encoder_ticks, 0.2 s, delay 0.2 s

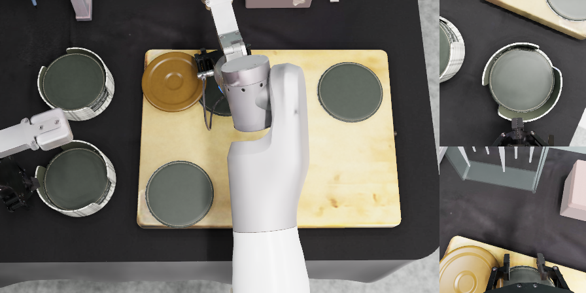R joints 23 6 -6 -85 -12 64 24, 572 -170 41, 61 19 -77, 31 -95 0, 39. L joints -96 43 124 -112 -87 46 8, 340 108 44, 11 -24 -97, -90 -43 0, 0. Camera 157 -201 873, 29 3 -96, 3 -100 -2
2309,2111,1979,1082,1911,2775,2325,39,956,2534,3453,777,1053,2569,2138,0

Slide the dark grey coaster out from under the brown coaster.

2301,2109,1979,1090,1911,2757,2322,40,956,2534,3453,777,1053,2569,2138,0
